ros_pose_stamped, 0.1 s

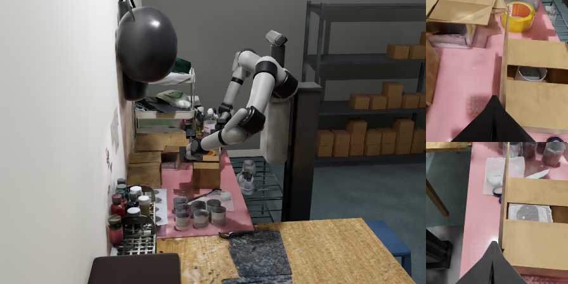R 200 -156 149, 6 85 -53, 100 -7 0, 0. L 354 -30 157, -6 -85 -53, -100 7 0, 0. Camera 453 1796 897, -10 -93 -34, -99 11 0
right_pose: {position: {x: 0.2001, y: -0.1560, z: 0.1495}, orientation: {x: -0.640, y: -0.594, z: -0.356, w: 0.333}}
right_gripper: {position: 0.0000}
left_pose: {position: {x: 0.3539, y: -0.0301, z: 0.1566}, orientation: {x: 0.596, y: -0.640, z: 0.332, w: 0.354}}
left_gripper: {position: 0.0000}

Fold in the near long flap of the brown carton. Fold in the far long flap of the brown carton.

right_pose: {position: {x: 0.2146, y: -0.1542, z: 0.1531}, orientation: {x: -0.642, y: -0.602, z: -0.346, w: 0.325}}
left_pose: {position: {x: 0.3393, y: -0.0275, z: 0.1563}, orientation: {x: 0.601, y: -0.648, z: 0.319, w: 0.342}}
